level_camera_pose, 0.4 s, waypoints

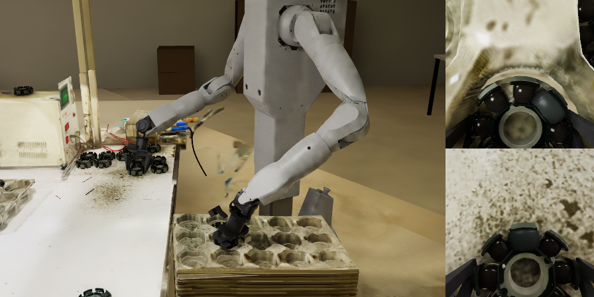R -409 837 2008, -14 83 -54, -97 0 26, 90. L 8 871 1399, -32 91 25, 64 1 77, 82. Base. Head 0 63. Camera 858, 0 34 94, 100 0 0
R398709752486583446403500526090 L502718600468591525564501577082 B500500500 E500500

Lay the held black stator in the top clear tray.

L501718599468591525564501577066
